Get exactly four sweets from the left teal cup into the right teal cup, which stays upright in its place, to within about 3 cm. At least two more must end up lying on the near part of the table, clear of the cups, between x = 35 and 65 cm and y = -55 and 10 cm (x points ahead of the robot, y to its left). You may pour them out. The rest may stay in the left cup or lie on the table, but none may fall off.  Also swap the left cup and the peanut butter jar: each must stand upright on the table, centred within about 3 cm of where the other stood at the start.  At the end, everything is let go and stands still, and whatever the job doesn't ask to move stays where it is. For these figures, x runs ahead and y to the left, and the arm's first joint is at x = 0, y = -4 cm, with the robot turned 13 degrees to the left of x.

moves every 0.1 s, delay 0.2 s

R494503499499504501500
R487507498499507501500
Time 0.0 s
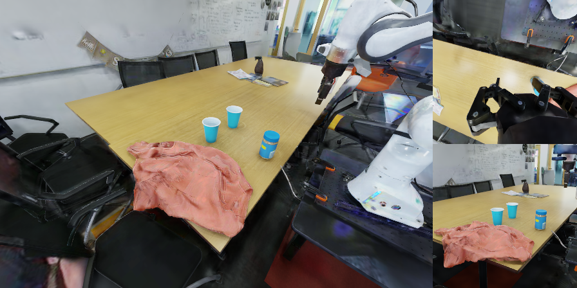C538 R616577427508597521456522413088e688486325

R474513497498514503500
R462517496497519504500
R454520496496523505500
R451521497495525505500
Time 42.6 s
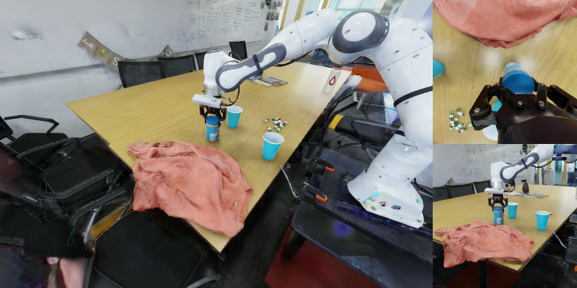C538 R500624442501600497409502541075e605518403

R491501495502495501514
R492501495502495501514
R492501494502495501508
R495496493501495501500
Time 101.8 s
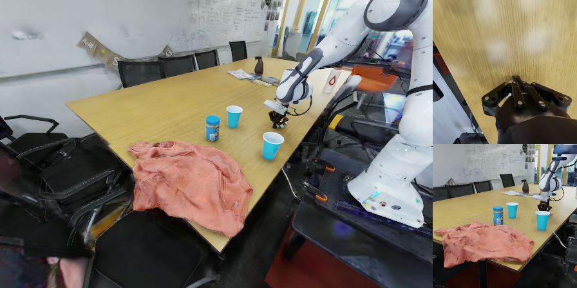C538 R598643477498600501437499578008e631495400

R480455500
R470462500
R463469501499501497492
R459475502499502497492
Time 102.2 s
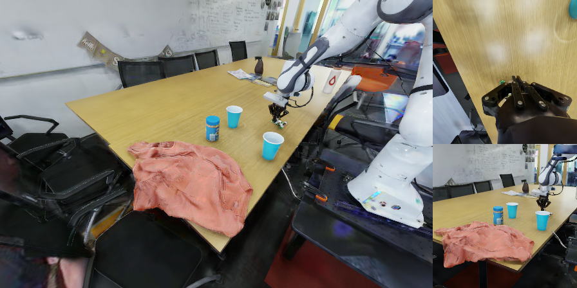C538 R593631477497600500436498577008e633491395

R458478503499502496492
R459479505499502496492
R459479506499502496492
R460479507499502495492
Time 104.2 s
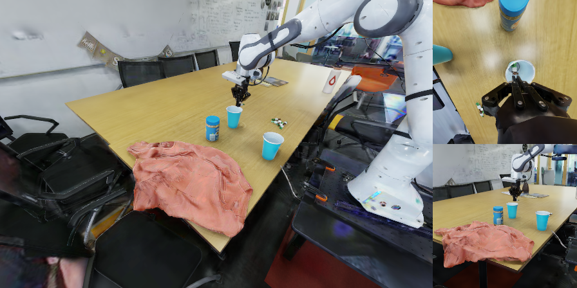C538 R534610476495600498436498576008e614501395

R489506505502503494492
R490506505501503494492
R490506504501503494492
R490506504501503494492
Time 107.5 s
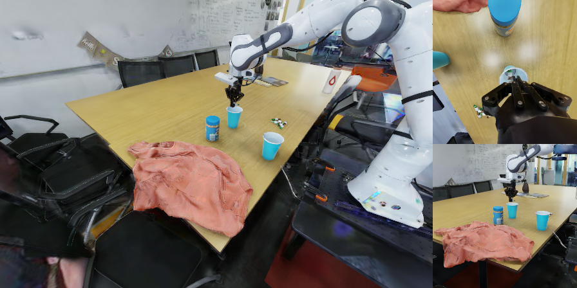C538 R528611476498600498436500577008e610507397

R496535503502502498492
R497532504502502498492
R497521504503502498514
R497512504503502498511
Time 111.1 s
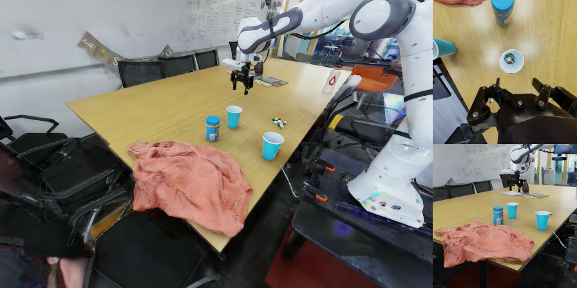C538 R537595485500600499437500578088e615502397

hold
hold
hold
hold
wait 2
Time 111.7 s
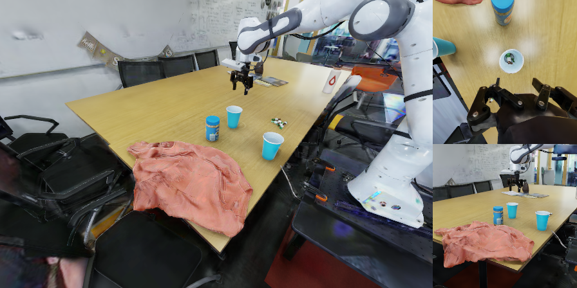C538 R537595485500600500437501578088e614502397

done
